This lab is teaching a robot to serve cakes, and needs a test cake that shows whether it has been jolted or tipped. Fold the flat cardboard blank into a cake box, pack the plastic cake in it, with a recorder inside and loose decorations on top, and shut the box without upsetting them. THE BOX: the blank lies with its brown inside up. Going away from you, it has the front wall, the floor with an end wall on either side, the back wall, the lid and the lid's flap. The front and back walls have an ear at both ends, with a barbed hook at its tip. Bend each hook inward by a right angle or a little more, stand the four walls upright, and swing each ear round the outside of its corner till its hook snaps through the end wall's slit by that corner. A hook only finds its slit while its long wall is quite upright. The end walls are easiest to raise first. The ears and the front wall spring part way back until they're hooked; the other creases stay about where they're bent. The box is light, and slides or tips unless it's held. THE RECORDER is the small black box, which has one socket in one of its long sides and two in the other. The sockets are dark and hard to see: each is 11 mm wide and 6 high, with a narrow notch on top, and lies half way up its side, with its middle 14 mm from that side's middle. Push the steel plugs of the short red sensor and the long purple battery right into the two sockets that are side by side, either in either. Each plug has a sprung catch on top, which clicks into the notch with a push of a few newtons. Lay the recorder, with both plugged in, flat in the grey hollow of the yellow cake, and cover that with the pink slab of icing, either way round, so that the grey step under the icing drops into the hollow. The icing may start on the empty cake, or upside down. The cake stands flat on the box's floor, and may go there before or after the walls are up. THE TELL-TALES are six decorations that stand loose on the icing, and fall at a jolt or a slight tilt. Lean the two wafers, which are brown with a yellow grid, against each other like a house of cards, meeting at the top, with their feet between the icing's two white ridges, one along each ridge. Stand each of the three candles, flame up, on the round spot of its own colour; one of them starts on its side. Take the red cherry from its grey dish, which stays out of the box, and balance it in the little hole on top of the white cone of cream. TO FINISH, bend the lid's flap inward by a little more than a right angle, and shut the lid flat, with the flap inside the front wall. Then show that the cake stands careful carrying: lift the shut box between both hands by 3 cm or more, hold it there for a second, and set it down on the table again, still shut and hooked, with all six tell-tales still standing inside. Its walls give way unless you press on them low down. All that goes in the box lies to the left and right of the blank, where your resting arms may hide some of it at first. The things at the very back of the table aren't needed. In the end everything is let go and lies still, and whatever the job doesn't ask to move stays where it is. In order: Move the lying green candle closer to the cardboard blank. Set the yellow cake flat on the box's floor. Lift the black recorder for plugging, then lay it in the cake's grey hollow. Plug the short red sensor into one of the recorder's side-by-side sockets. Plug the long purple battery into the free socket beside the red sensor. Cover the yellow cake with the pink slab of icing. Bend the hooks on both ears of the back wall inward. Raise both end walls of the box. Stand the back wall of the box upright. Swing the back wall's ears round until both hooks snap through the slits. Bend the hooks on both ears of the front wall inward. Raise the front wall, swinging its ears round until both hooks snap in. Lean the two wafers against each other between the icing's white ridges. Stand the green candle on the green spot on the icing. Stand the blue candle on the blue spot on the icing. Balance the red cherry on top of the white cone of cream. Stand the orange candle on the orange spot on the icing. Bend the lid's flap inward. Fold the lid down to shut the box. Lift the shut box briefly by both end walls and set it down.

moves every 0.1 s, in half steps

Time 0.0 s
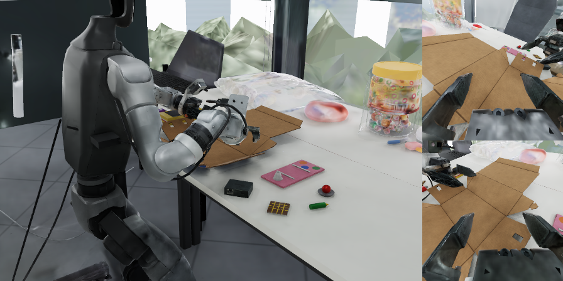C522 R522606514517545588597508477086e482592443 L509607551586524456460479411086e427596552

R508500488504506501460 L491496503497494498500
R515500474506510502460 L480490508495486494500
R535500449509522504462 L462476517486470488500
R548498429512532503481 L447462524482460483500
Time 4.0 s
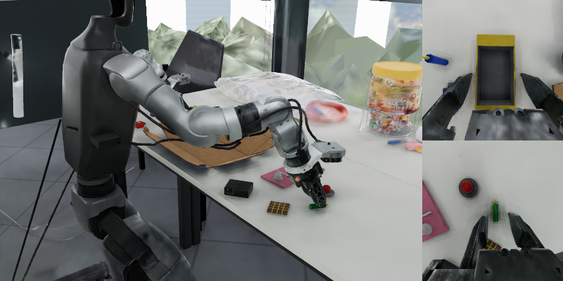C522 R561620451543590511525500403034e501574445 L481618599547583530554500416086e422578569

R503520507 L504518505
R503514507 L503512502
R501510506 L503510502
R501512506 L503510502
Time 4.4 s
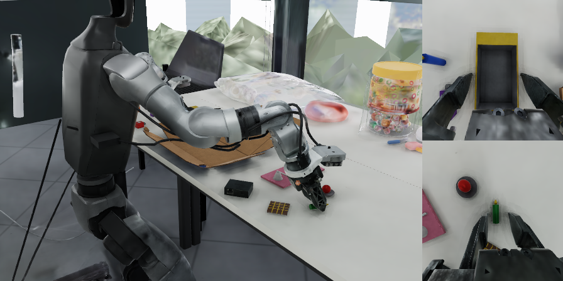C522 R561622451543590511525500403034e501575446 L481620600547583530554500416086e423578569

R501510506 L502510501
R499508504 L502504501
R501504506
R501504506
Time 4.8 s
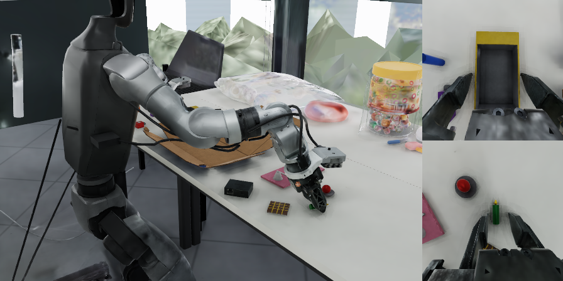C522 R561623451543590511524500403034e501575446 L481621600547583530554500416086e423579569

R501504506502500501466 L500504500502500501471
R499504504502500501466 L502502501502500501471
R499502504500500500481 L502502501500500500484
R501502503500500500490 L500502500500500500488
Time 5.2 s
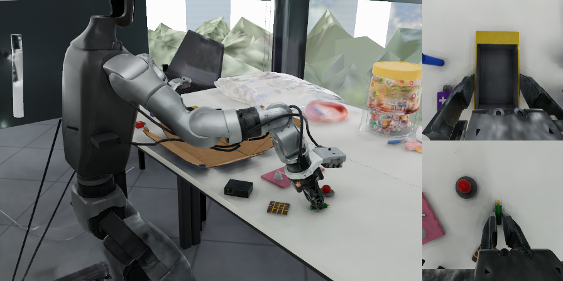C522 R561623452543590511525500403011e502575446 L481621600547583530554500416070e423579569

R498502503500500500490 L500502500500500500488
R499502502502500501490 L500500500500500500488
hold
hold
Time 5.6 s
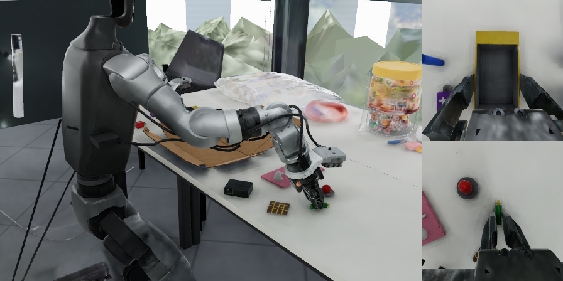C522 R562623452543590511524501403011e502575447 L481621600547583530554500416070e423579569

hold
hold
R498490499 L500488500
R498478499 L500474500
R492464504500486500490 L506450480499510497490
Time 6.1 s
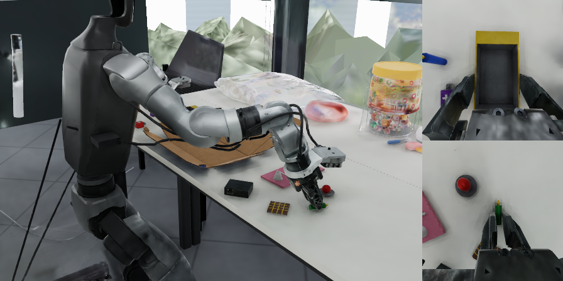C522 R561622451542590511525500403011e501574446 L480620600545584530554502416070e423578569

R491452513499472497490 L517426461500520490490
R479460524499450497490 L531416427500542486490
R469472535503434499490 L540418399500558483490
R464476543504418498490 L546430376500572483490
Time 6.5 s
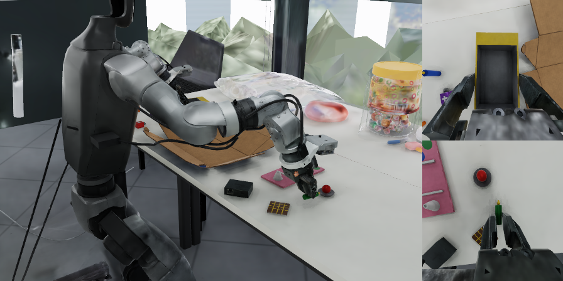C522 R556616453536591522552500415011e499570439 L486607587558580518531499405066e422575570

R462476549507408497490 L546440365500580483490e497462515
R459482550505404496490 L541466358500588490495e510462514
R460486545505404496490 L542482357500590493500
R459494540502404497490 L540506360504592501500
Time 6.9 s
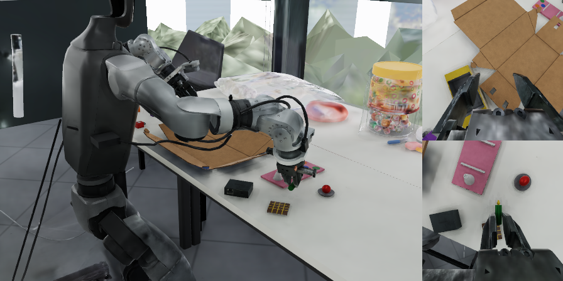C522 R548615461517589542590503457011e496566435 L494600562564575483477497403058e424570573

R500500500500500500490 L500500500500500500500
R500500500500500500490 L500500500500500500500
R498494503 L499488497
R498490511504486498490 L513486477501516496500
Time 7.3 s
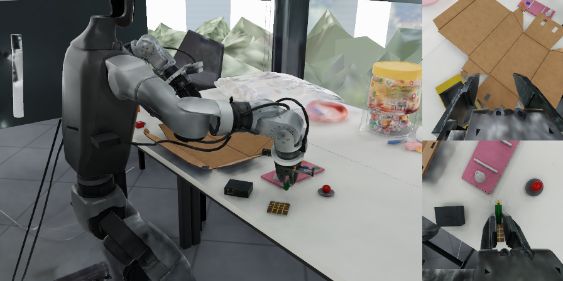C522 R546616462513589543593505464011e496566435 L495600559563575479471498404058e426569573

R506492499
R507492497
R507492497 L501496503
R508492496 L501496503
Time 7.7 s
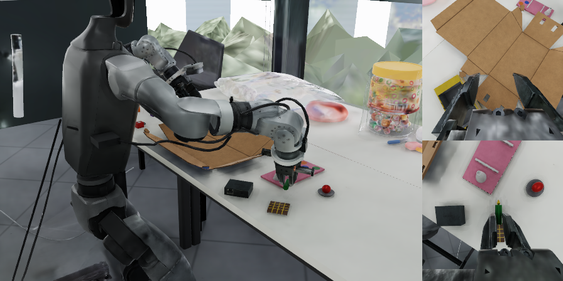C522 R546615462512589544593504464011e496566435 L495600559563575478469498405058e426569573

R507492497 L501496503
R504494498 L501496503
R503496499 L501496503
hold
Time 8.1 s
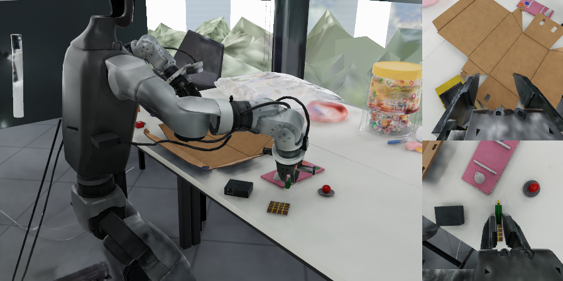C522 R547615462514589544593503464011e496565435 L495600559563575478470498405058e426569573

hold
hold
R496502502500492500490 L500502514499490497527
R494502505500484500490 L499506530496482495527
R486504510499468497490 L498512564495462497516
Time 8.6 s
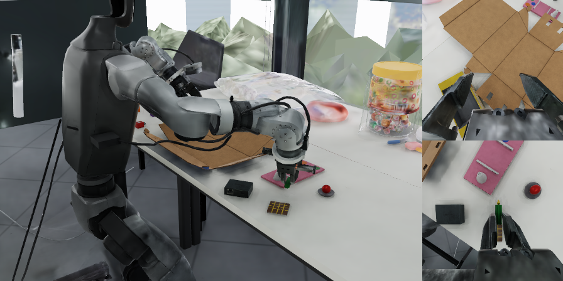C522 R546614463512589544595503470011e496566436 L495601563565574483478498403083e426570572

R481508514499456497490 L498514588496448499500
R473512518499440497490 L495518603498438525500
R469514520499430497490 L490524607498434549500
R469514517498434499490 L482530587496446563500
